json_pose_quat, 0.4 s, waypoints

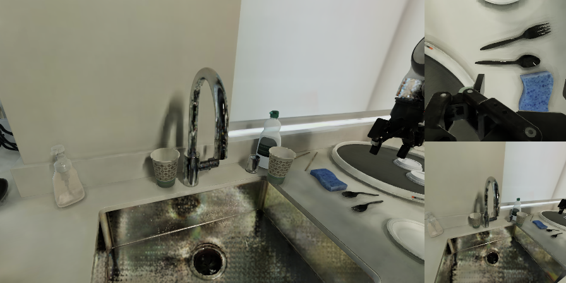R 433 -125 159, -1 12 -99, 33 94 11, 88. Camera 140 570 416, 83 -37 -41, -38 -92 6
{"arm": {"position": [0.433, -0.125, 0.159], "rotation": [0.015, -0.166, -0.984, -0.057], "gripper": 0.088}}

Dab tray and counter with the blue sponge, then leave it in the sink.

{"arm": {"position": [0.554, -0.078, 0.065], "rotation": [0.003, -0.213, -0.977, 0.000]}}
